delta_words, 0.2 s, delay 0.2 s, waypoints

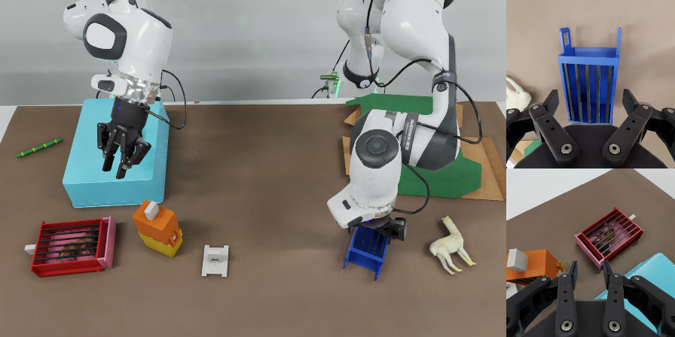R -300 692 495, -32 73 -61, -85 6 52, 39. L 293 813 398, 23 97 1, -89 21 40, 87. Camera 889, 2 81 59, 100 -2 0

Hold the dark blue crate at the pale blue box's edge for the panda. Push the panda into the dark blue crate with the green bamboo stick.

R left 55 down 13 away 33 tipaway 6 cw 3 tipright 7 close 1 L right 0 tipaway 0 open 1
